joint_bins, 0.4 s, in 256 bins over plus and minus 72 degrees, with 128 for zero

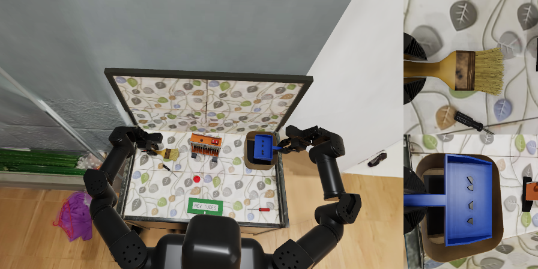R joints -67 -54 58 -62 -10 8 87, 547 -364 139, 4 46 -88, 100 -10 -1, 18. L joints -72 46 -82 -57 9 -1 -73, 542 318 21, -3 -30 -95, -99 10 0, 24. Camera 51 26 1262, 44 2 -90, 5 -100 0

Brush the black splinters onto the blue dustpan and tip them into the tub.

122 131 136 117 144 145 129 0 128 128 128 128 128 128 128 0
